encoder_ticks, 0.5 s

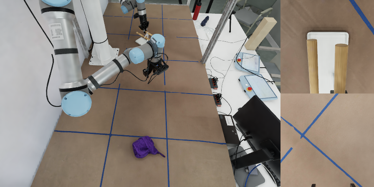R joints 63 -82 118 -100 136 86, 457 -434 248, -6 14 -99, -75 -66 -5, 59. L joints -32 -99 -116 -112 -105 -211, 391 269 131, 20 -17 -97, 65 76 0, 16. Camera 424 -1127 1005, -3 57 -82, 100 6 1
2763,1117,3394,915,3593,3030,59,1683,927,728,775,850,-357,16

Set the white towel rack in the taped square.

2606,1302,3413,896,3531,3561,59,1649,830,672,923,794,-225,0
